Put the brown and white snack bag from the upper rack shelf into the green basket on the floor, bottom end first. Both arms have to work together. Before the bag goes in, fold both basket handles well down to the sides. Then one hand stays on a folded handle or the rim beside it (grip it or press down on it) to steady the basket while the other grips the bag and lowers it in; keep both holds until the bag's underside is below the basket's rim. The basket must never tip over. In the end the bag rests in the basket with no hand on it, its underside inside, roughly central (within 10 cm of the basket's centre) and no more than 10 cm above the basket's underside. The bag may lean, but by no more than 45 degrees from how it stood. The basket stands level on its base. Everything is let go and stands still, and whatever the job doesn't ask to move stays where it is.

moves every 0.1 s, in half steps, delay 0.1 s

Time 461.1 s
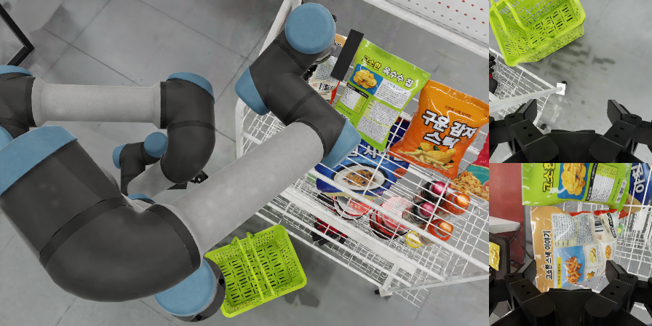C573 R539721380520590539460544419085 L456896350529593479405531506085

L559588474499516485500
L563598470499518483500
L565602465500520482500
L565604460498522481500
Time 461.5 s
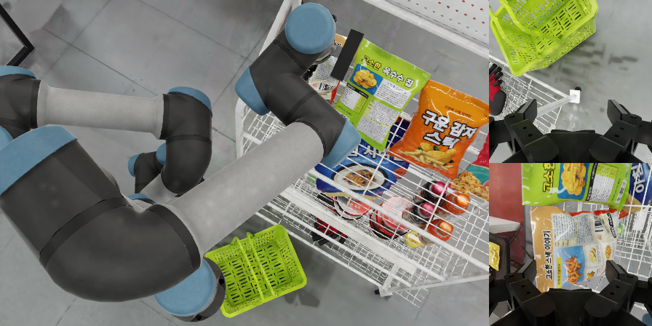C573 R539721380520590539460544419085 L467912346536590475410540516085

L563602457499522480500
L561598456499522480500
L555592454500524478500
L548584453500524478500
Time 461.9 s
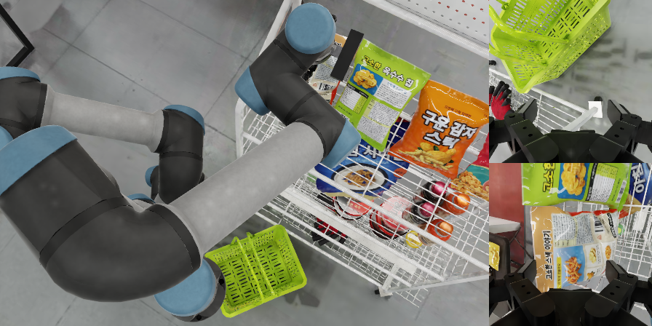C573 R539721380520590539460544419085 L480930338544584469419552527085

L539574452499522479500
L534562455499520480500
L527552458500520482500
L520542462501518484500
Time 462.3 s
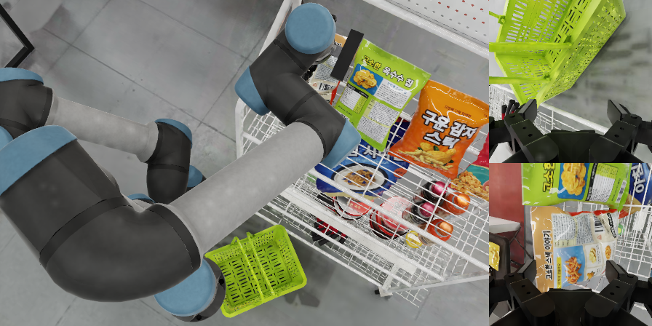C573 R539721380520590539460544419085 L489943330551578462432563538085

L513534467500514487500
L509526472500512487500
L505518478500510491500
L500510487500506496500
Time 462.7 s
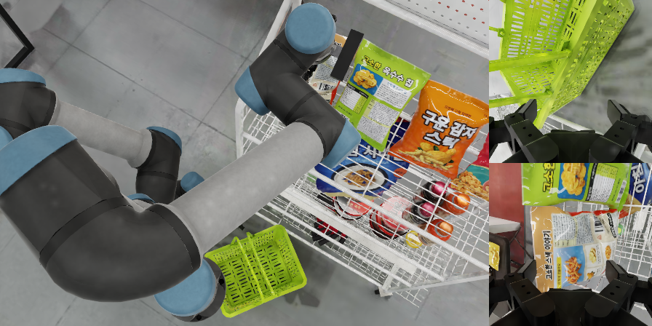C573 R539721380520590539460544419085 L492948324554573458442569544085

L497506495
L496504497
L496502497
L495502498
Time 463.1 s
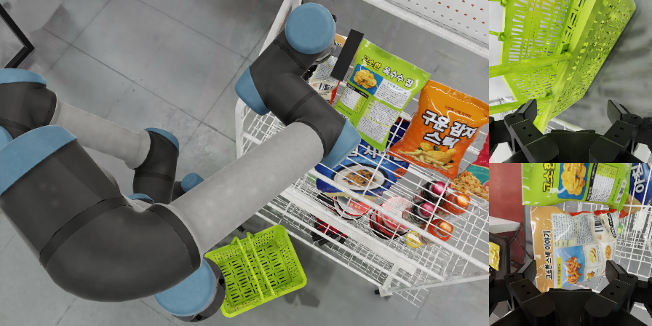C573 R539721380520590539460544419085 L492949323554572457443569544085

L496502500
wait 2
L502504490
L507506483
L511510477
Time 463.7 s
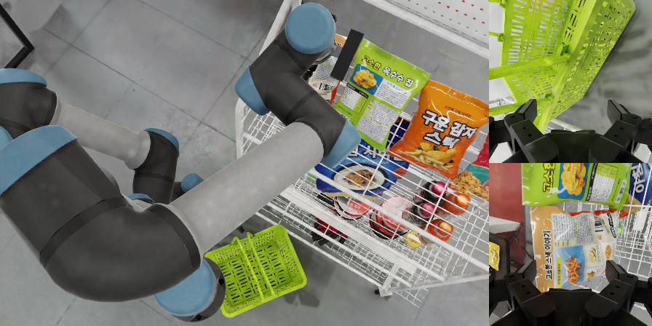C573 R539721380520590539460544419085 L492949322554572457443569544085

L511510477
L511510477
L509510478
L510510480
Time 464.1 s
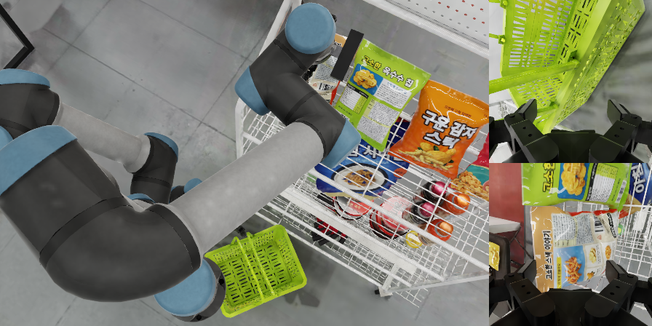C573 R539721380520590539460544419085 L495951317554572457443569545085

L512510479
L517508490502494504500
L521506497504488505500
L524504504505486506500
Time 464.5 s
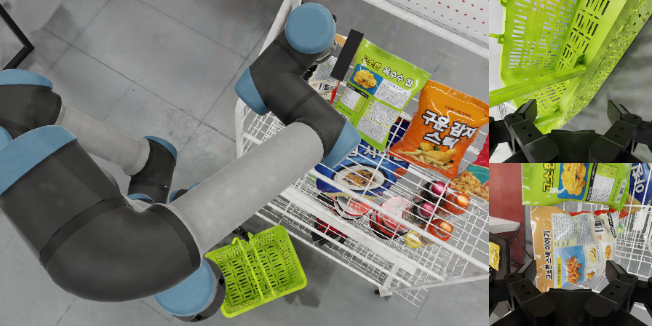C573 R539721380520590539460544419085 L498952315555573458442569544085

L526502503505488506500
L528504507503488507500
L530504508503486507500
L531504510503486507500
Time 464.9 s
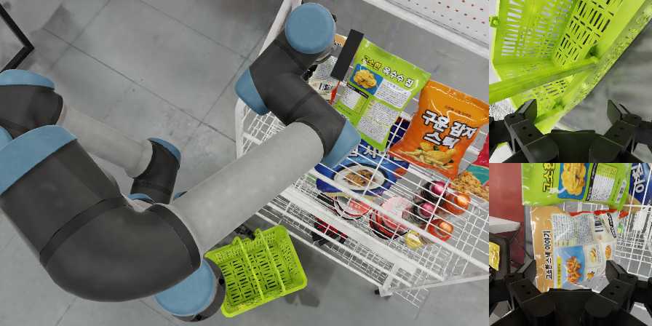C573 R539721380520590539460544419085 L502953316554576465435565541085

L532504507505486506500
L533504509505486506500
L535504508503486507500
L535502508503486507500
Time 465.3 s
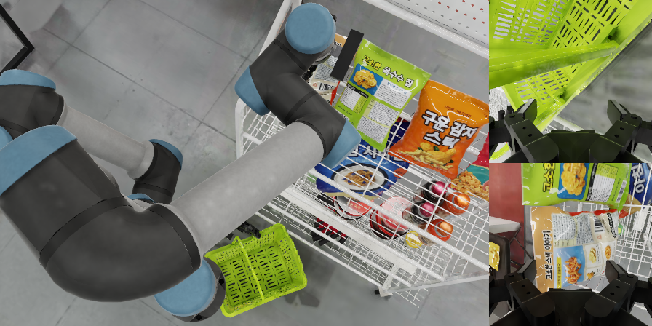C573 R539721380520590539460544419085 L508955319553580473428560536085

L534502506503486507500
L524500504504492503500
L513496500
L495494494498506496500
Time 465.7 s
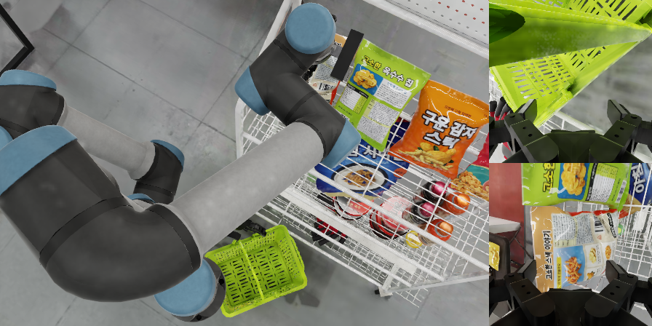C573 R539721380520590539460544419085 L512955320552582478424557533085

L481494489495510494500
L480494490495512494500
L476496491497512493500
L473496491497512495500
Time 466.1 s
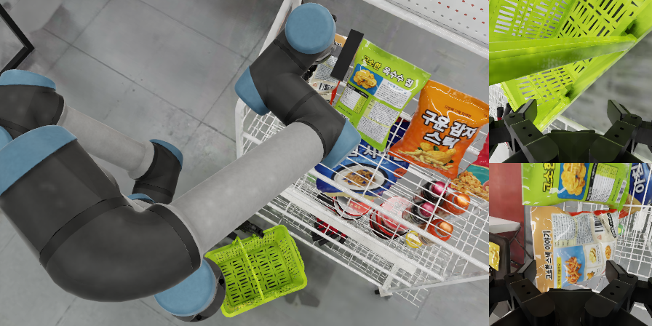C573 R539721380520590539460544419085 L509954318554580472428560535085

L476496491497510495500
L473496491497512495500
L473496491497512493500
L472498491497512493500
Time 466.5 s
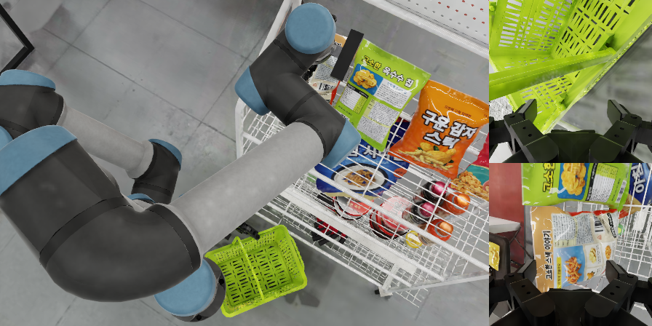C573 R539721380520590539460544419085 L505953316554577467434564540085

L472500493496512495500
L470498492495512494500
L474498492496512495500
L472500491497508495500
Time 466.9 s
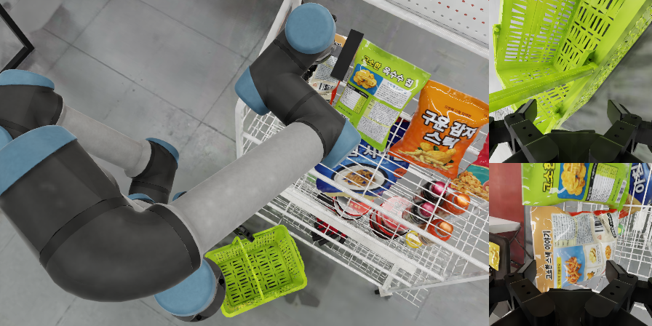C573 R539721380520590539460544419085 L500952314555574460440567543085

L472500491498508496500
L476500491498506496500
L476502491
L472502491
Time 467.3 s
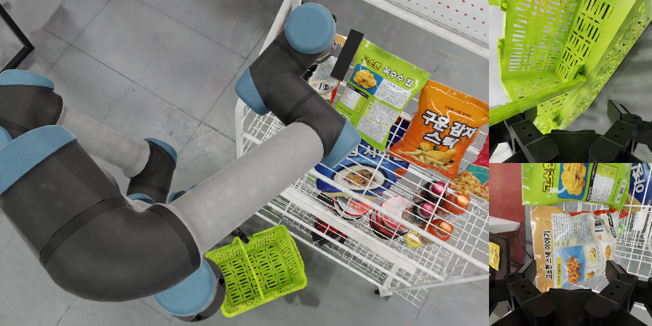C573 R539721380520590539460544419085 L496952313555572457443569544085

L476502491
L476502491
L477502489
L479502492
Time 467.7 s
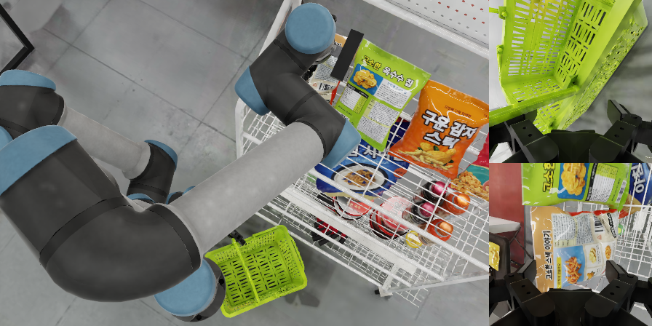C573 R539721380520590539460544419085 L492952311554572457444570545085

L479504492
L473504491
L476504491
L476504491
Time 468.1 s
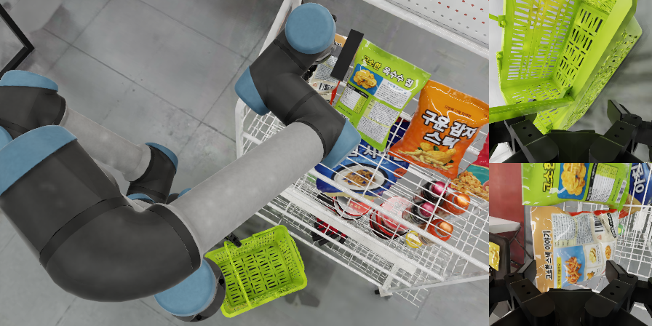C573 R539721380520590539460544419085 L489953309555572457444570544085

L473504491
L477504493
L477504493
L472504491
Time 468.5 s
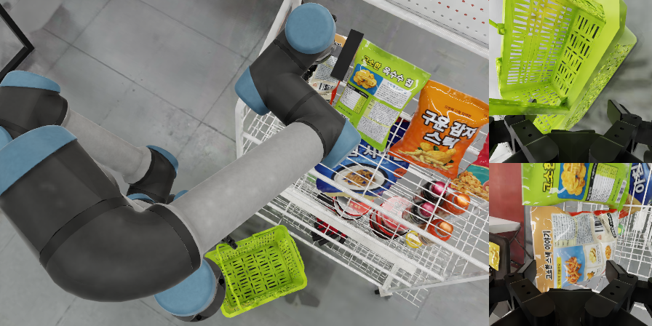C573 R539721380520590539460544419085 L485953308555572457444570545085

L474504492
L477502493
L477502493503502501500
L478502491507508506500
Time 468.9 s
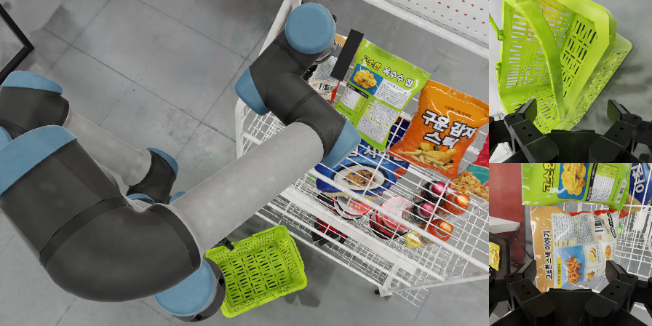C573 R539721380520590539460544419085 L481953306554572457444569545085

L486500493511514510500
L493498494514516511500
L496496495514516511500
L496496495513516509500
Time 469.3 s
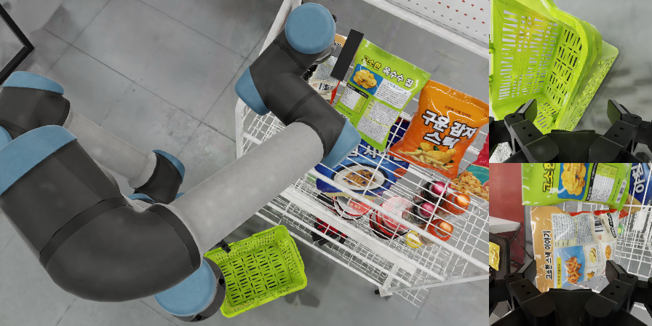C573 R539721380520590539460544419085 L478953305547578458444563554085

L497494495513518509500
R504504509 L496496495513518509500
R509510520 L497496495513516509500
R509510520 L497496495510510506500
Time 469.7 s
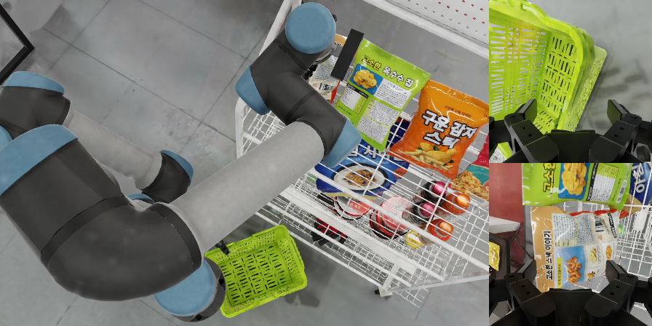C573 R539721381519590539460544419085 L477953305537584460447554565085

R510510522 L497496495510510506500
R511510523 L496496495511512508500
R510510522 L498496496510512506500
R509508523 L500496496510512506500
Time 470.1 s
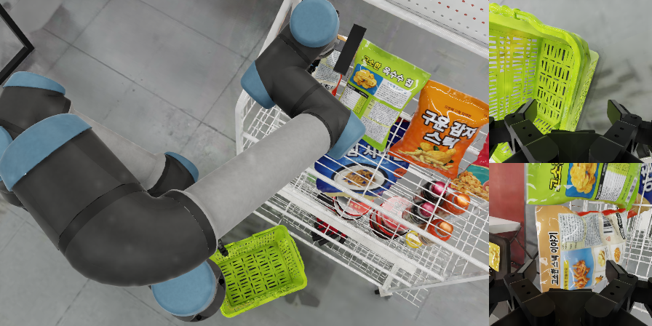C573 R541723385519590539460543419085 L476953304530588464449547572085

R509510524 L497496495510512506500
R509508523 L497496495508512507500
R509510520 L498496496508510507500
R509508520 L499498498510510506500
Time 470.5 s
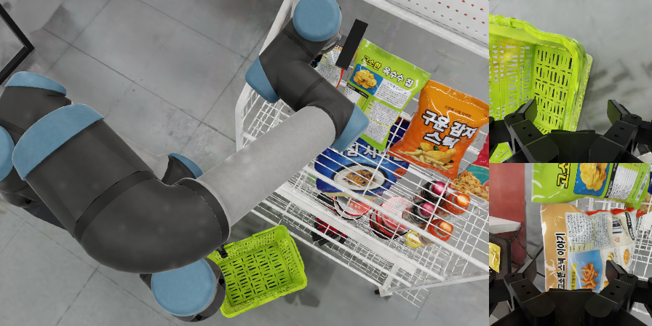C573 R543725388519590539460543419085 L476952304524591466453541578085

R511510523 L498498496510512506500
R509510518 L500498496510512506500
R508512516 L500498496510512506500
R504512514498502501500 L500498496510510506500
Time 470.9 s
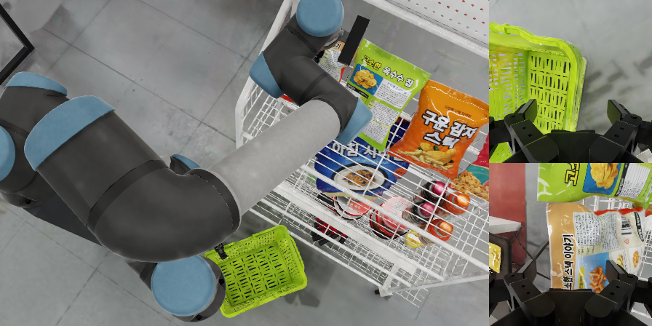C573 R544727392519590539460543419085 L475952303518594470457534583085

R503508512 L499498498506508504500
R503508505496502502500 L499498498506508504500
R502510504495500503500 L499498498507510506500
R501512502493500503500 L501498497510510506500
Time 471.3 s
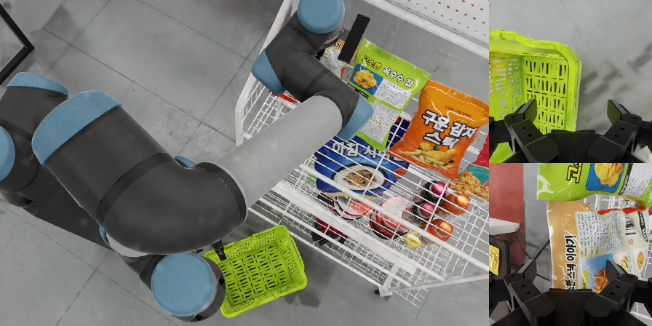C573 R545729393519591537459541419085 L475953303512596474461528588085

R499510503493500503500 L500502496510508506500
R500510500495500503500 L500504496509504505500
R500508500 L499506494509502505500
R500508500497500504500 L502504495508500503500
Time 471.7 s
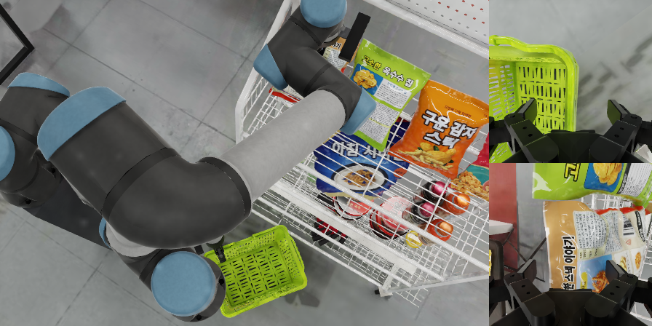C573 R545731393517593534459538417085 L474953303508597479463522590085

R500508500 L502504495508502503500
R500506500 L505502496
R499504498498500501500 L506502495
R499504498 L507502497502500499500
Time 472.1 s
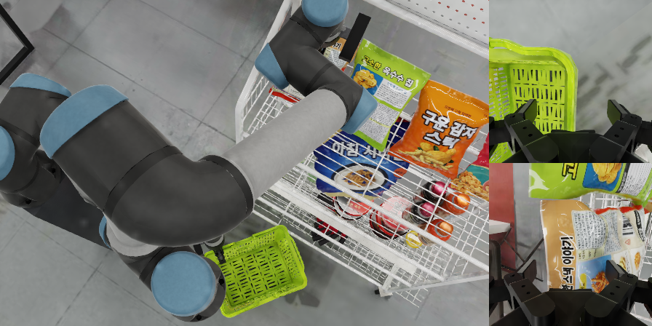C573 R545732393516593533458536417085 L474954302506598483464518591085

R500504500496500502500 L504504498
R500504500 L500506500505500502500
R500504500 L499506498
R500506500 L499506498
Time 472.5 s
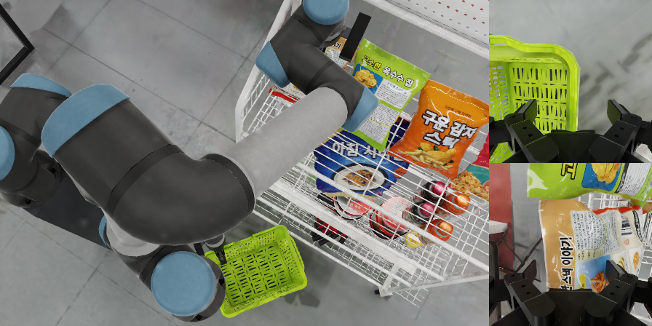C573 R545732393515594531458535416085 L474955302506599485464516592085

R500506500498500501500 L501504497503500501500
R500506500 L499506498
R499504498 L499506498505500502500
R500504500498500501500 L502506499
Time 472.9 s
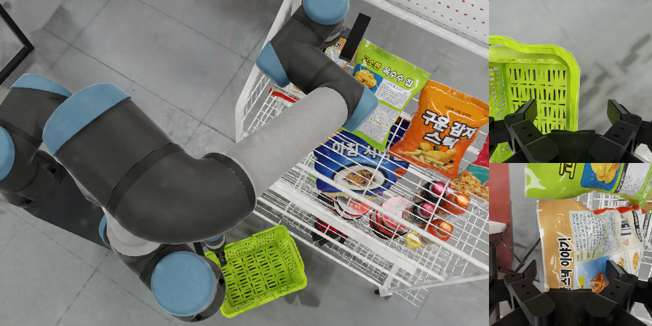C573 R545733393515594531458534416085 L474956302505599486464514592085

R499504498 L500506500
R500504500496500502500 L502506499503500501500
L498504501
hold
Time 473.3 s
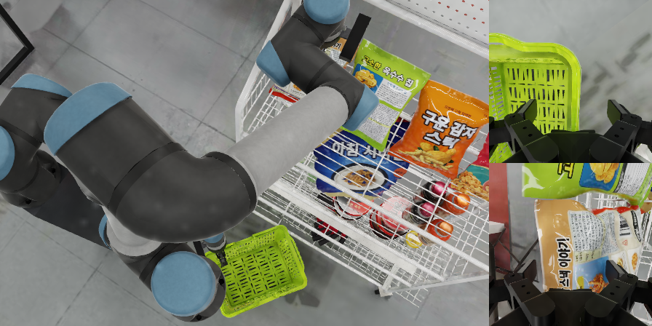C573 R545734393514595529457532415085 L475957302504599489464512592085

hold
hold
hold
R494500487495500503500 L498500501500502500460
R487500477489500505500 L498500501500504500460
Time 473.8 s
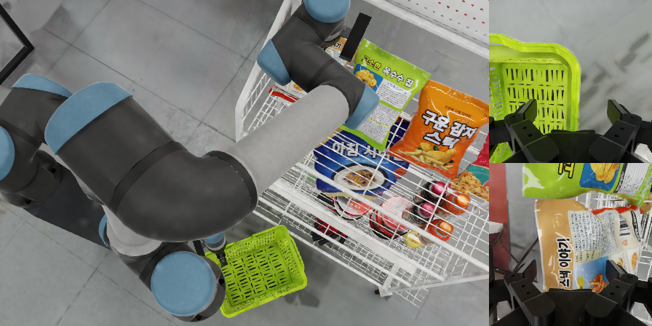C573 R545734393514595529457532415085 L475957302504599489464512592085

R487498477489500505500 L498500501500506500460
R488494479491500504500 L498500501500504500460
R490494478491500504500 L498500501500502500460
R489492477491500504500 L498500501500500500460
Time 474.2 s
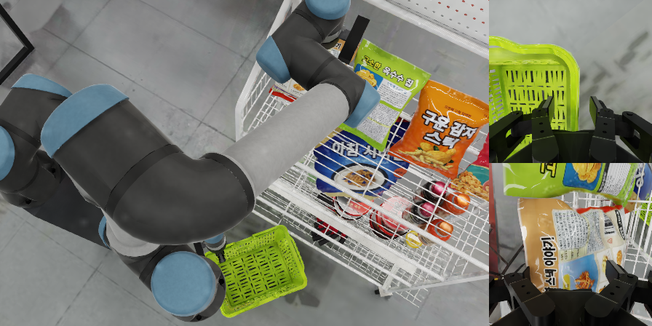C573 R542735388510597521456523413085 L474957302504599489466512593031

R493494486495500503500 L498500501500500500469
R494492487493500503500 L498500501500500500483
R494494487491500504500 L498500501500500500484
R492494484490500502500 L498500501500500500484
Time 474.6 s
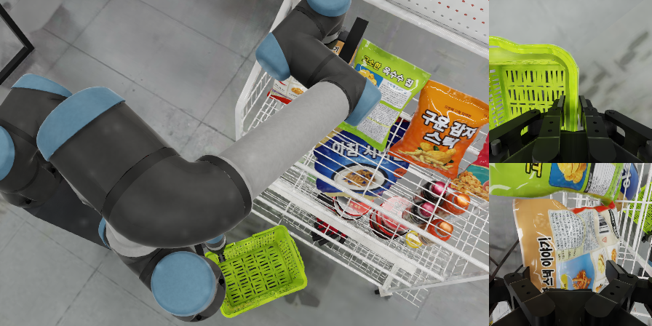C573 R541734385507599515455517412085 L474957302504599489466512593016

R491496486493500503500
R492496488493500503500
R495496489493500503500
R495496489495500503500
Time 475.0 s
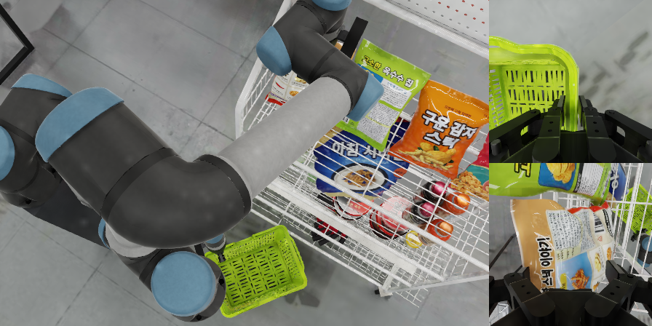C573 R539734383505599511455512411085 L474957302504599489466512593016

R496498491495500503500
R494498492495500503500
R497496493
R497496493496500502500
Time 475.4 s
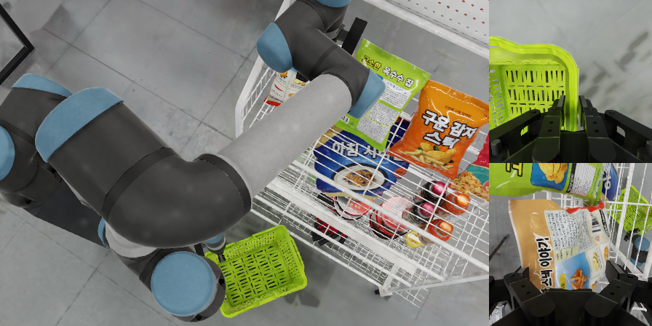C573 R538734381504600507455508411085 L474957302504599489466512593016

R497496495
R497498495496500502500
R497498495
R497498495496500502500
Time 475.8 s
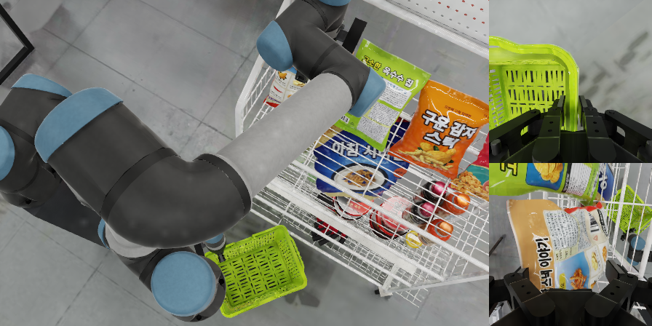C573 R538734380502600505455506411085 L474957302504599489466512593016

R497498495
R497498495496500502500
R497498495
R497498495496500502500
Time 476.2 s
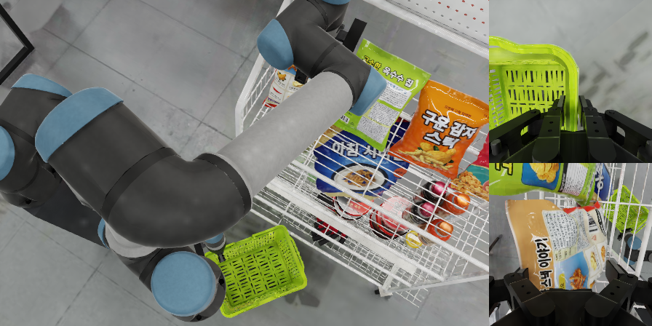C573 R537734379501600503455503411085 L474957302504599489466512593016

R497498495
R497498495496500502500
R497498495
R497498495496500502500
